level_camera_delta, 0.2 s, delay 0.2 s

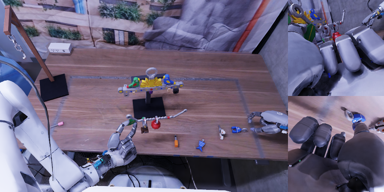R 517 812 402, -37 93 4, -8 1 -100, 26, tips -49 -147 239, -46 -182 239, -19 -135 143, 4 -133 146, 21 -137 140. L -50 659 338, 50 -67 55, 76 65 10, 22, tips -78 151 215, -80 184 217, -35 141 113, -14 141 110, 7 145 107. Camera 881, 0 81 58, 100 0 0

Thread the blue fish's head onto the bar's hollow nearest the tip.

R506509499499501498499m500500500r500500500 L500500500500500500478t500499500i500501500r500500500l500500500
